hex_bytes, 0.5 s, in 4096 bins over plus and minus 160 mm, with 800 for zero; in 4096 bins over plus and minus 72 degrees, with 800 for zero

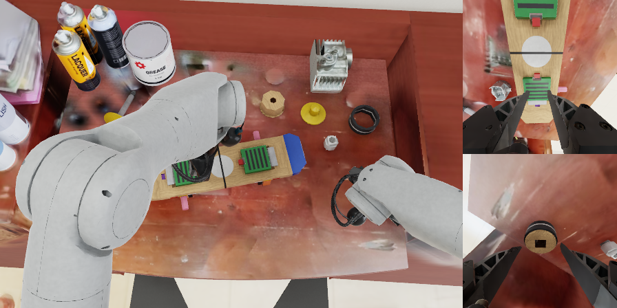R 327 914 265, 31 93 21, -65 4 76, 78. L -85 878 334, -22 97 -5, 19 -1 -98, 39. Camera 972, 0 93 38, 100 0 0

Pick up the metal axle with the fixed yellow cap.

7FC8007CD8008008000BA7FF8047FE8008008008A4
